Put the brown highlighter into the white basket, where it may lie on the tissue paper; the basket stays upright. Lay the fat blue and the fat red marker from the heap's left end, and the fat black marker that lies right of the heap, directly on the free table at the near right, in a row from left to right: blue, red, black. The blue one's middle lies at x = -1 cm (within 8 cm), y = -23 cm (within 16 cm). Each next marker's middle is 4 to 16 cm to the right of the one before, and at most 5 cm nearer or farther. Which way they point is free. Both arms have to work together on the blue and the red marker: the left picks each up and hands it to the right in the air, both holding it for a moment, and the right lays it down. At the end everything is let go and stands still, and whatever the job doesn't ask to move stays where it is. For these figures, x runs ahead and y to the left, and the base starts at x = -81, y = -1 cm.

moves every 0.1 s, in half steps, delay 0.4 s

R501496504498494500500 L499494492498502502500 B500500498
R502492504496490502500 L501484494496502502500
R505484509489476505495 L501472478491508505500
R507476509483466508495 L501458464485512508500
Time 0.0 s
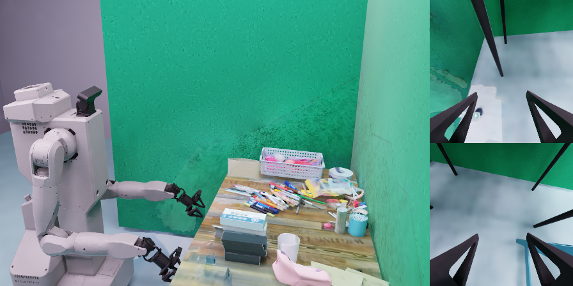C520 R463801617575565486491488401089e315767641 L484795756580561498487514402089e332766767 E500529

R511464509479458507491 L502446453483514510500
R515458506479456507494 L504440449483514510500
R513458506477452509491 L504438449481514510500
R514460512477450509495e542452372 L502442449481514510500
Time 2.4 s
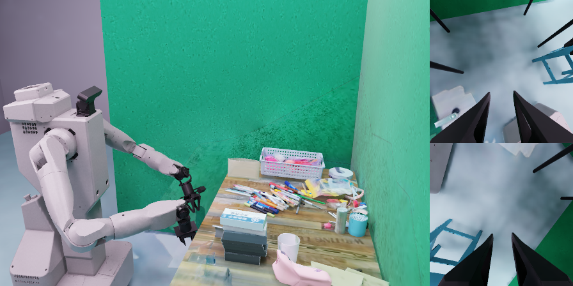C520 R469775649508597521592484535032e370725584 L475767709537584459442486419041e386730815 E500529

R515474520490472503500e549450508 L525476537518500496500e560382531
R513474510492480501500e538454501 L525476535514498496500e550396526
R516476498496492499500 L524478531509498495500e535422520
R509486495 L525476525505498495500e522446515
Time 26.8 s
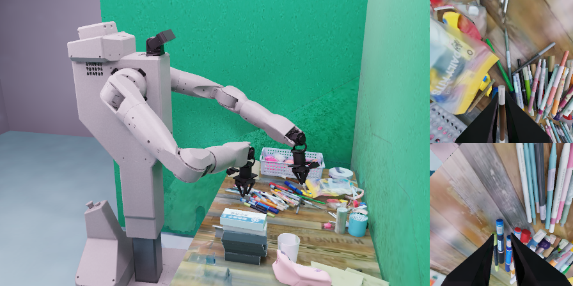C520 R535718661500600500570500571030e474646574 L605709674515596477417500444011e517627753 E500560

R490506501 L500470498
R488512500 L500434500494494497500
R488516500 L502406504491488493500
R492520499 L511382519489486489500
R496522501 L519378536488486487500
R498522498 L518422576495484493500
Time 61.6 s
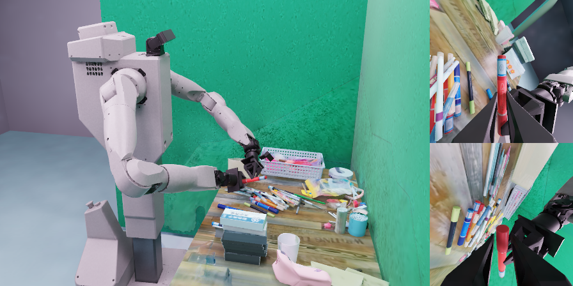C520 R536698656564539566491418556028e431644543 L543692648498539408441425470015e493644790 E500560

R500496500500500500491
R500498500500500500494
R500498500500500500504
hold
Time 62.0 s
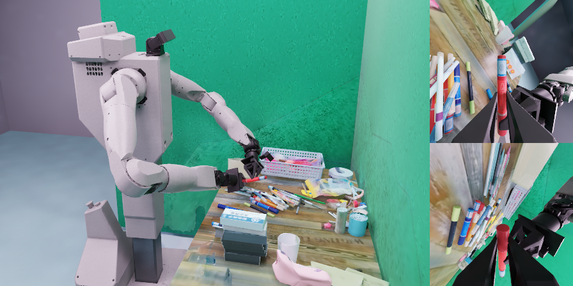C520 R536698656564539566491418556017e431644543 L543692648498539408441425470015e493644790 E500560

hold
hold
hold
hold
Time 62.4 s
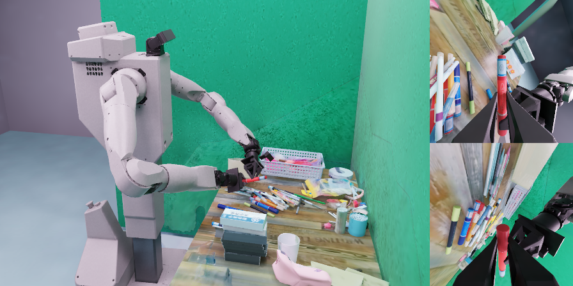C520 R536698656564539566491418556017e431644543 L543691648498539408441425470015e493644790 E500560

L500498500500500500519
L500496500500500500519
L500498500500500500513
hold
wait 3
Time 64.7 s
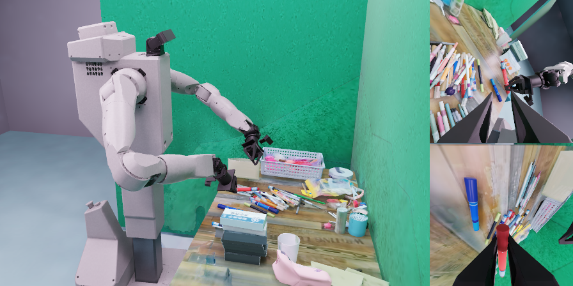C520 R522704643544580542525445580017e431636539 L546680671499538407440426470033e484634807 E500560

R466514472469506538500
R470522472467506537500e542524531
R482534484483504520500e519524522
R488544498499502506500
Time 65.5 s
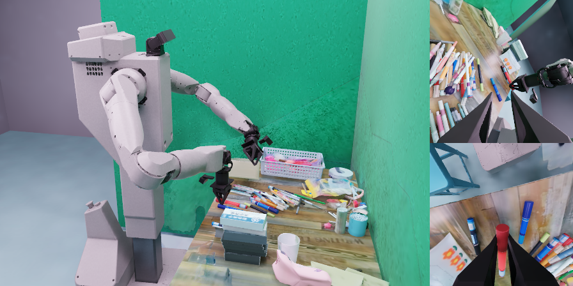C520 R508712629501600501546499589017e442638544 L545681671499538408440425470033e484635807 E500560

R499516506
R500516502
R502510500500498500521
R500502500500498500521
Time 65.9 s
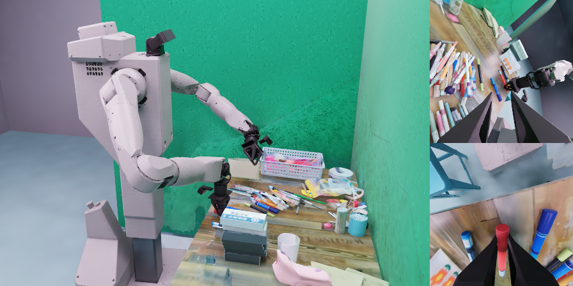C520 R506723626499600499547501588017e441641545 L545681671499538408440425470033e484635808 E500560

R498498502500500500514
hold
hold
hold
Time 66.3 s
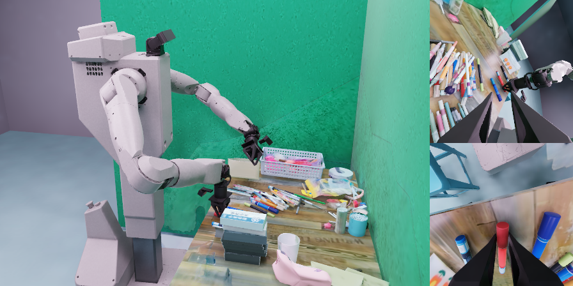C520 R506726627500600500546500589028e441642546 L545681671499538408440425470033e484635808 E500560

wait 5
R500488500
R500478500
R502452500
R500432500
R509414495
R509410495
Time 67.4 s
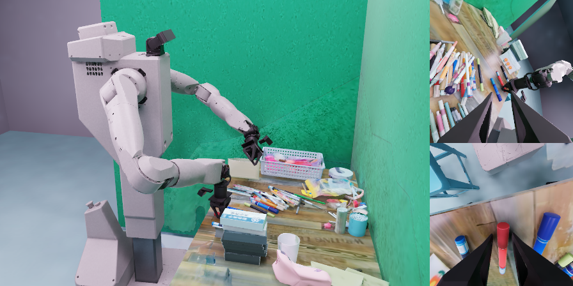C520 R506726627499600500546500589036e441642546 L545681671499538408440425470033e484635808 E500560

R505414495
R503420496
R503440496
R503458496
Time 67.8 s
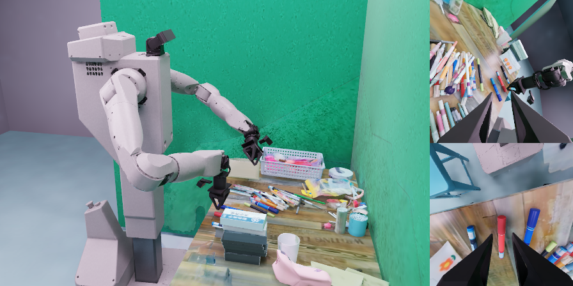C520 R505714628499600500546500589036e441639544 L545681671499538408440425470033e484635808 E500560

R502480498
R502490498
R500496498
R500496498
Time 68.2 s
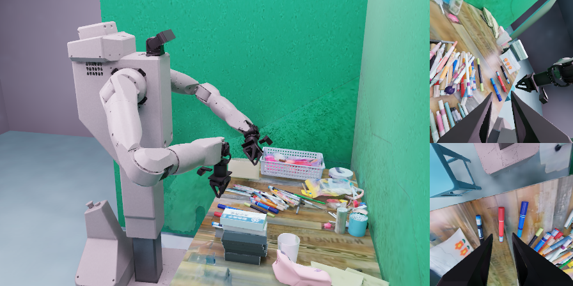C520 R506700628500600500546500589036e442634541 L545681671499538408440425470033e484635808 E500560

R500496498
R500496498
R500496498
R500496498
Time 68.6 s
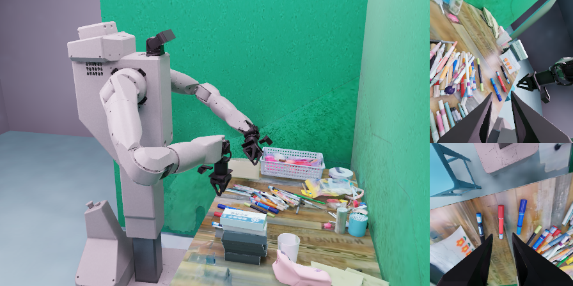C520 R507699628500600500546500589036e442633541 L545681671499538408440425470033e484635808 E500560

hold
hold
hold
hold
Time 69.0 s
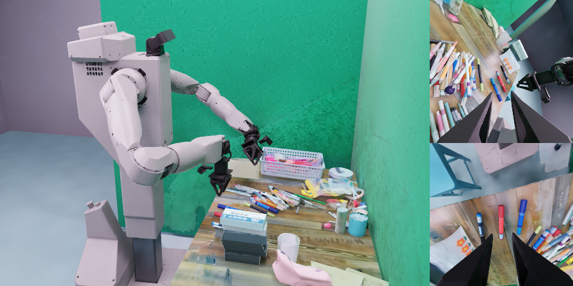C520 R506699628500600500546500589036e442633541 L545681671499538408440425470033e484635808 E500560

hold
hold
hold
hold
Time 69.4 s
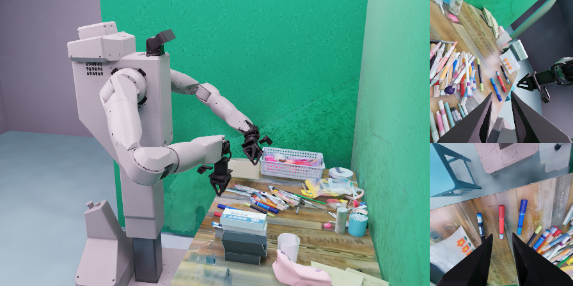C520 R506699627500600500546500589036e442633541 L545681671499538408440425470033e484635808 E500560

hold
hold
hold
hold
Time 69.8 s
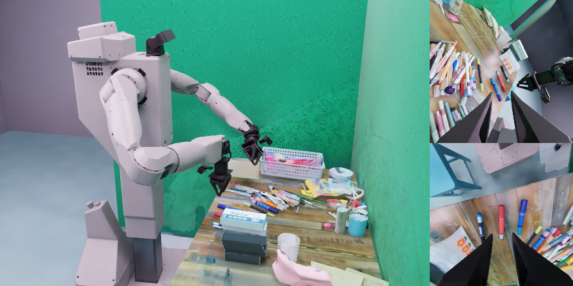C520 R506699627500600500546500589036e442633541 L545681671499538408440425470033e484635808 E500560

done
